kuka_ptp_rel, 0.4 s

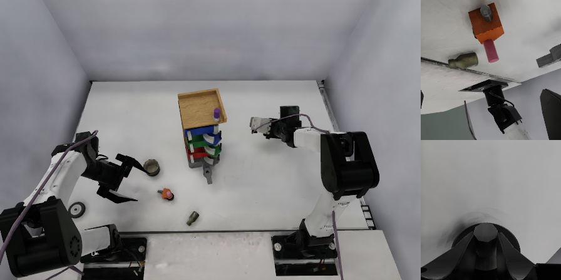R joints 5 106 54 5 -2 -79, 457 -298 38, 68 9 -73, 73 -13 67, 17. L joints 11 75 47 -64 30 -51, 182 230 105, 6 -51 -86, 88 -38 29, 92. Camera -109 9 852, 53 -2 -85, -2 -100 1

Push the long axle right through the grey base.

R: PTP_REL {A1 0.05, A2 -4.74, A3 3.36, A4 -8.19, A5 0.04, A6 0.05}
R: GRIP(0.0)
L: GRIP(92.6)
